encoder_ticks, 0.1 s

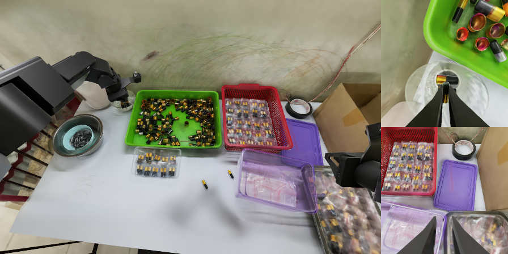R joints 28 20 -22 -129 -28 2 65, 371 -342 177, 66 -2 -75, -3 -100 0, 20. L joints 56 -26 -63 31 22 -53 -37, 674 303 39, 15 -6 -99, -91 -41 -11, 8. Torso joints 38. Base. Camera 217 23 593, 50 1 -86, 0 -100 0
2363,2272,1799,577,1725,2066,2783,20,2687,1751,1333,2406,2300,1449,1626,8,38,0,0,2048

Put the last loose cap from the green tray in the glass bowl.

2363,2272,1799,577,1725,2066,2783,21,2687,1760,1327,2386,2295,1449,1632,0,38,0,0,2048
